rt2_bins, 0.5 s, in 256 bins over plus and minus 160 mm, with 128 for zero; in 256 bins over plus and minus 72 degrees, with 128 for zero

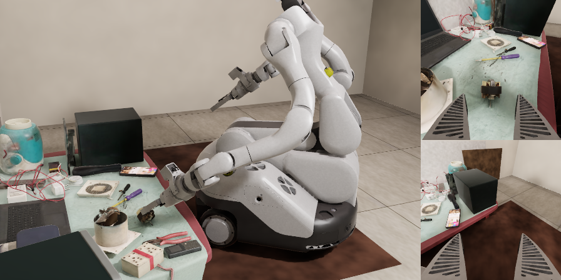R 348 -283 295, 79 -3 -62, -1 -100 3, 119. L 380 410 91, 68 -35 -64, -45 -89 1, 104. Base. Camera -267 1819 913, 28 -90 -34, -96 -29 0

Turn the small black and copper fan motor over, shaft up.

0 128 128 128 128 128 128 2 132 121 117 128 128 124 59 128 128 128
